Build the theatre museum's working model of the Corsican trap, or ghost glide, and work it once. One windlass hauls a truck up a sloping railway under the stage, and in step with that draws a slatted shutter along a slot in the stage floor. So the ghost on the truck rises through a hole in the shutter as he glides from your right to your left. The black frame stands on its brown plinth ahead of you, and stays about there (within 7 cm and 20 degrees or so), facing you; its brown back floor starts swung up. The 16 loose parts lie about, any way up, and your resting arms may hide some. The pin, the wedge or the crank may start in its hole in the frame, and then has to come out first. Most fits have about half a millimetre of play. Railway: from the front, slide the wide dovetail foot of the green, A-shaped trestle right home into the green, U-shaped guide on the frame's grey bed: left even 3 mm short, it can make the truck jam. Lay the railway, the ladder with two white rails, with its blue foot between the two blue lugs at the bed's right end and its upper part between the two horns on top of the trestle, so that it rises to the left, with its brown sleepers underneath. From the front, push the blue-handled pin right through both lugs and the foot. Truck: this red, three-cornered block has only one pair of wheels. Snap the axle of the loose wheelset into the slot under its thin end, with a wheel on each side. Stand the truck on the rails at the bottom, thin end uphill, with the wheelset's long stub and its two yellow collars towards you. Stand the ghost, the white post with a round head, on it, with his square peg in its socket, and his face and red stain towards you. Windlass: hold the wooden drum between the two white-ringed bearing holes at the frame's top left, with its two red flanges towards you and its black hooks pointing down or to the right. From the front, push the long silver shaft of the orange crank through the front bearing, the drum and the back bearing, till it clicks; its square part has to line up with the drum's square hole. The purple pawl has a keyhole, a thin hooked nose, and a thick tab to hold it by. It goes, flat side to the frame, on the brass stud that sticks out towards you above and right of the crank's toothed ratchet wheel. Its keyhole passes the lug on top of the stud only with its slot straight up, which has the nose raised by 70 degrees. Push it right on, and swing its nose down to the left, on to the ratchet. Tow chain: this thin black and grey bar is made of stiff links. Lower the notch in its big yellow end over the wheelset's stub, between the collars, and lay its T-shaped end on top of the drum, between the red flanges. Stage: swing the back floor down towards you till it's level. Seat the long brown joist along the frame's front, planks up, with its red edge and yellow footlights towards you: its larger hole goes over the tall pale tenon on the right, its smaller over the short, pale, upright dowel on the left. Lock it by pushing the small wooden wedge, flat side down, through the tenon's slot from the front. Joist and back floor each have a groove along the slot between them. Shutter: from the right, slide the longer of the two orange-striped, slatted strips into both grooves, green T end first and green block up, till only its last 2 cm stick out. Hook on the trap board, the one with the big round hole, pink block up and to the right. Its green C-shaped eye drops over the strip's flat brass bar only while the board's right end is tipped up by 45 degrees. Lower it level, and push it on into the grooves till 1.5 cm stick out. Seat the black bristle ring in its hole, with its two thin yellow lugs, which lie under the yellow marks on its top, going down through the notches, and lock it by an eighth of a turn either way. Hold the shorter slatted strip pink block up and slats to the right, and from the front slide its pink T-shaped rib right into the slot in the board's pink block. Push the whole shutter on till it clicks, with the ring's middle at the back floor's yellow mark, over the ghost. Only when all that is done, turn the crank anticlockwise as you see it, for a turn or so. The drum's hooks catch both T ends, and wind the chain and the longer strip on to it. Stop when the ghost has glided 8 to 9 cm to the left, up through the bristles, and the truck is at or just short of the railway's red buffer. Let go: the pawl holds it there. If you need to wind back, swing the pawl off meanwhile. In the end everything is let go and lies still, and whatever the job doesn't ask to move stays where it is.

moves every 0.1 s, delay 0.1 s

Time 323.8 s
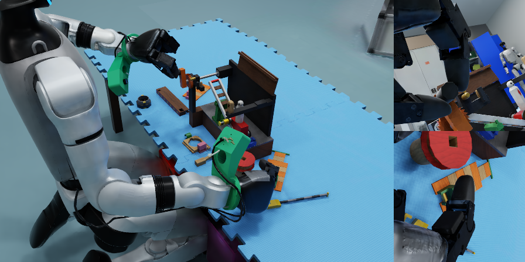C538 R530642404492534594600498509061e469622364 L492619458573568494461549578016e416597480

L500498497500501498506
L500498497500501498505
L500498498500501499505
L501498499500501499505
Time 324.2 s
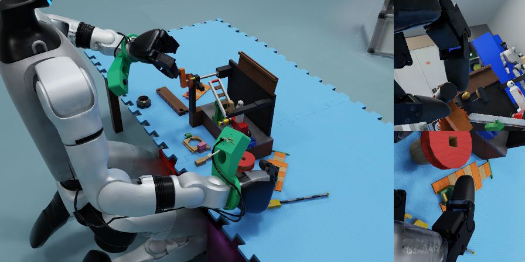C538 R530642404492534594600498509061e469622364 L492618458574567494461550578017e416597480

L501499499500501500505
L500499499500500500505
L500500500500500500505
L500500500500500500505
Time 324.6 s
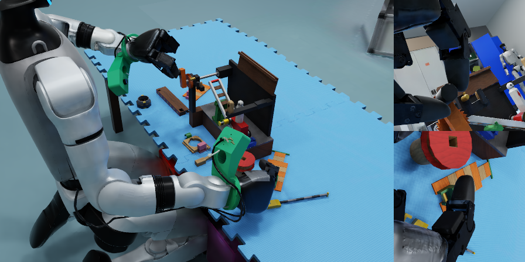C538 R530642404492534594600498509061e469622364 L492618458574567493462550578017e416597480

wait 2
R499501503500498500500
R498503506500496500500
R498504509500496501500
R498505508
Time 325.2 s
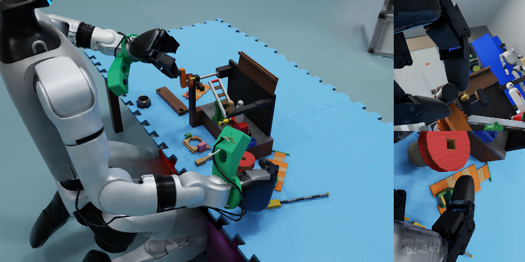C538 R530643406490533594599499512061e470622364 L492618458574567493462550578017e416597480

R498504507
R498504507
R498504508
R499503507500500500494
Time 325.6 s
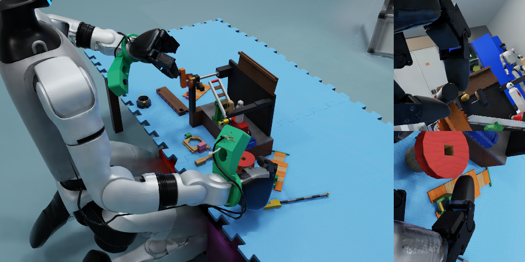C538 R530643408489533594599499512061e470622365 L492618458574567493462550578017e416597480

R499503506500500500494
R499502504
R498502504
R499502503500499500460
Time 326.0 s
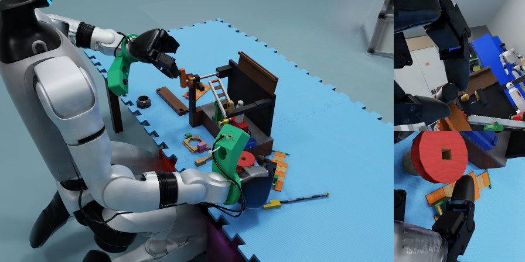C538 R530644409489533594599499512060e470622366 L492618458574567493462550578017e416597480

R499501503500499500460
R499501502500499500460
R499501501500500500460
R499501501500500500460
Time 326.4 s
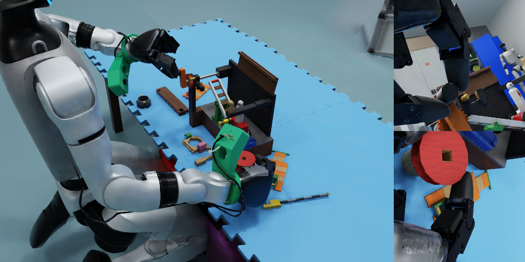C538 R530644409489533594599499512048e470622366 L492618458574567493462550578017e416597480

R499501501500500500460
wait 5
R499491500 L493494501
R499482500 L486488501
R503475502497499495490 L486483502497498500512
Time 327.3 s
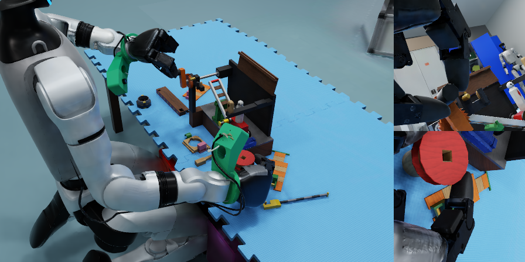C538 R529643410489534593599500512048e470622366 L490617459574567494462548579017e414596480

R508473504495498489490 L491482503493496500512
R510474506492497483490 L501485506490493501511
R511473508490497480490 L506488508488491501508
R510472508490497478490 L510491510486490502507
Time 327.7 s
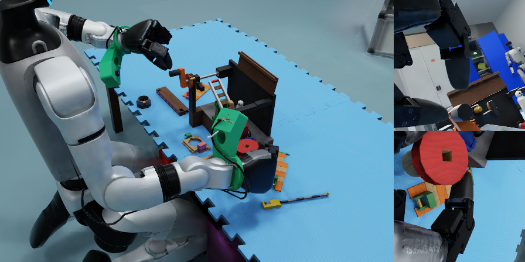C538 R532635411492543590598486516048e472621365 L489612460573568493457554572023e411593481

R509471509490497478490 L511491512485489502506
R508472509491497478490 L511492513484489504506
R507472509491497478490 L510492513483489504505
R505474508493497480490 L509492512484491503505
